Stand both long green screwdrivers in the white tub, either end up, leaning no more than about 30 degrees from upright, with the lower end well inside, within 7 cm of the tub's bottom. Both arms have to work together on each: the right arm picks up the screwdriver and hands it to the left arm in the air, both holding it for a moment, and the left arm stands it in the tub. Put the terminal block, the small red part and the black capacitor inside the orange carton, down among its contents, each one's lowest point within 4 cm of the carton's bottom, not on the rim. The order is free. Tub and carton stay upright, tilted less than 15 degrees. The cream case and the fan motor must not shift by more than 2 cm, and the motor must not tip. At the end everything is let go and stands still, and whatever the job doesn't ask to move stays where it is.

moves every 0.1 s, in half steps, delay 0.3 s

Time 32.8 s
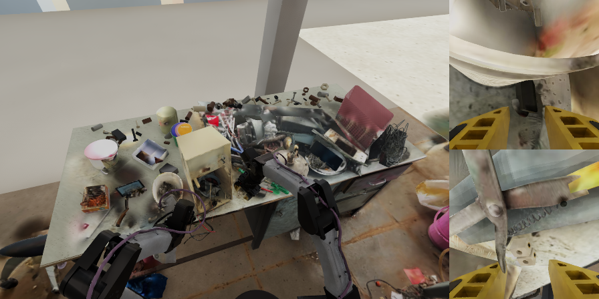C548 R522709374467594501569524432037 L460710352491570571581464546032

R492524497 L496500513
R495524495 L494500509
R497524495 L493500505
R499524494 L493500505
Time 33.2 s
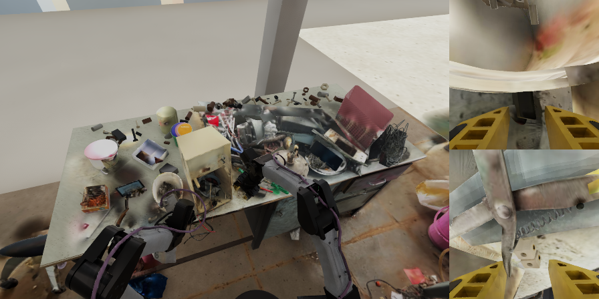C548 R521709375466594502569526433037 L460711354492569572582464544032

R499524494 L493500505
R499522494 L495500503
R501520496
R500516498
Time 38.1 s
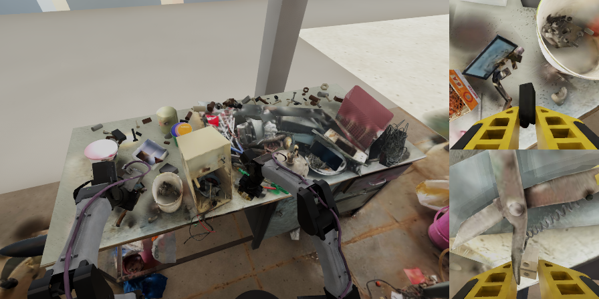C548 R526710371477597499584519449017 L417677351500587550594518470013

R519492497505478485490 L454482531503536509490
R517496497504482487490 L464480531503530507490
R519498497502480486490 L457486529503530509490
R521496497503478484490 L455492527501534508490
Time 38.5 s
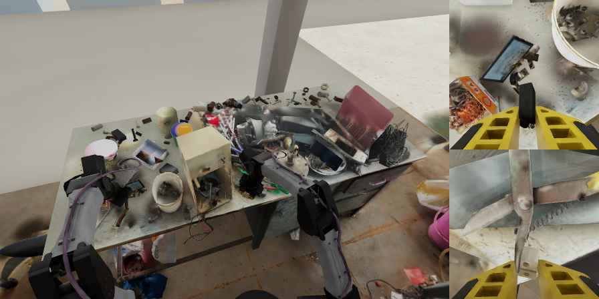C548 R527708371482598499589516457017 L407676356500588547588522459013

R520496499502480486490 L461490526503530507490
R523496498503480484490 L449496524503530509490
R525498498503478484490 L450500522501534508490
R522496500503482484490 L456494523503532507490
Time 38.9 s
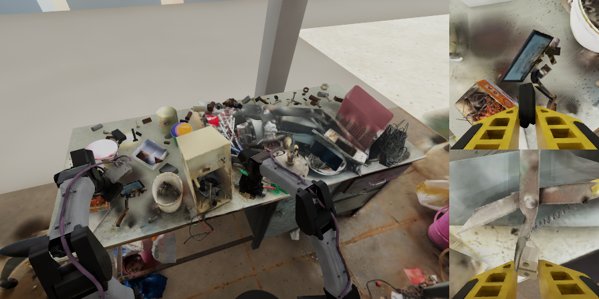C548 R528708371486599499593512464017 L399676359499589545583526451013

R522498500505480485490 L448502522503532509490
R522500500505480485490 L448510518501534508490
R522502500505482485490 L450508520503532509490
R520504499502486486490 L444514521501534508490
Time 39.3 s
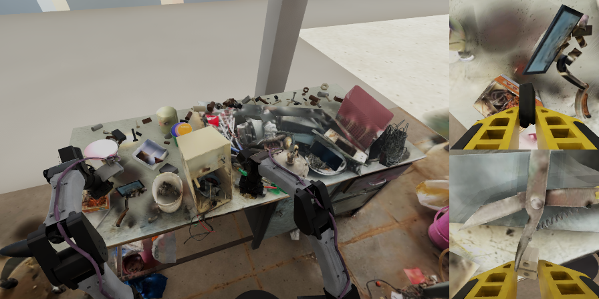C548 R529709371492600499596507473017 L387679362498591541575529441013

R520508499502490488490 L440518518500536510490
R518508499500492490490 L446514519500532510490
R516506499501494492490 L443522515500532510490
R516510499501496494490 L441524512500534510490
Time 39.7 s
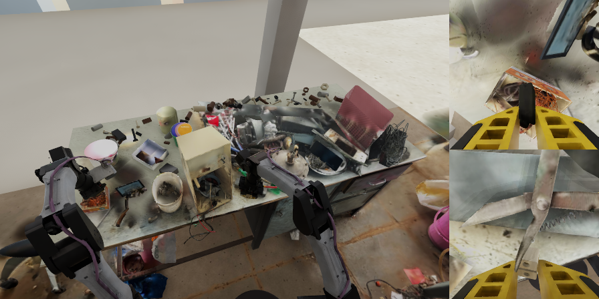C548 R530709371496600500598504479017 L378683364497592538567530432013

R516508501501496494490 L449520514500530510490
R516512501501498494490 L458532509501526508490
R516514501501498494490 L472540510501522506490
R516514501501498494490 L482532511503518505490
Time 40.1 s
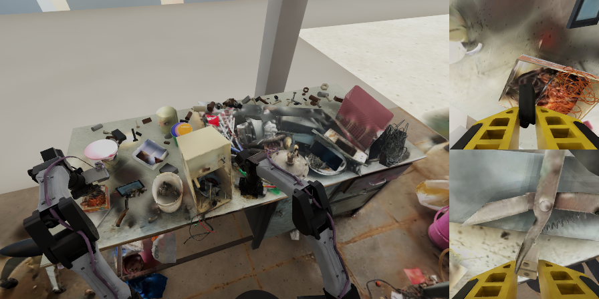C548 R530710371497600500598503481017 L367688366496593536556532424013

R516514499499498494490 L486532514506512503490
R514508498 L492530511508510501490
R514506498 L496534510506508499490
R514506500 L499528506507506497490
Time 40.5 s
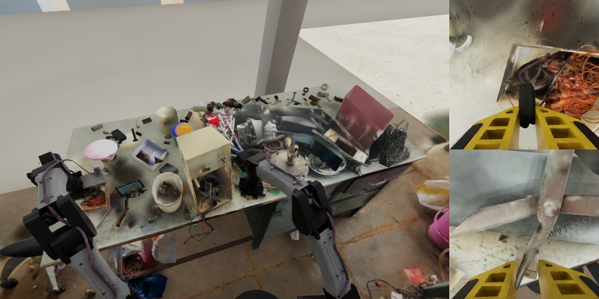C548 R530711371497600500598503482017 L362694366495594534549532419013

R514506498 L499524508507504497490
R512506498 L501522506507504497490
R512506498 L501522506507504497490
R512506498 L503524507505504497490
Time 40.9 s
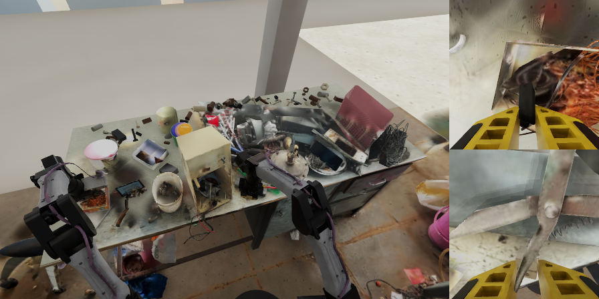C548 R530711371497600500598502482017 L362699366495594534547533418013

R511506498 L503524507505504497490
R511506498 L503524507505504495490
R511506498 L503520505505504495490
R511506498 L503514505505504495490
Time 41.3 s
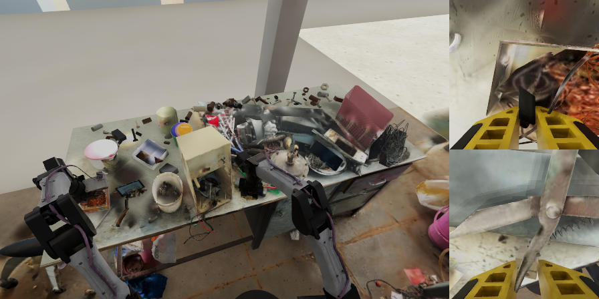C548 R530711371498600500599502483017 L361702366494594535547533418013

R509506495 L505510505505504495490
R509506497 L506508503505504495490
R509506495 L506508503505504495490
R509504497 L506508503505506495490
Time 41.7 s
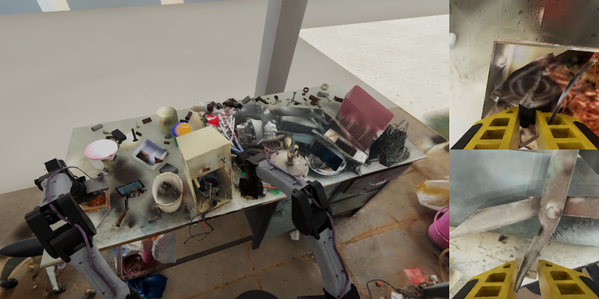C548 R530711371498600500599502483017 L361703367494594535547533418013

R509506497 L506506503505504495490
R511506498 L505502505505504495490
R509504497 L507502505
R509506495 L506500503
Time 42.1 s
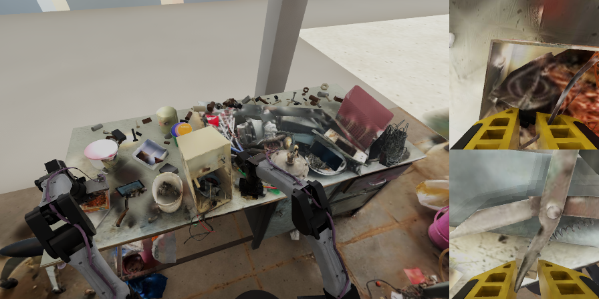C548 R530711371498600500599502483017 L361704366495593536546534418013

R509504497
R509506495
R509504497
R509506495
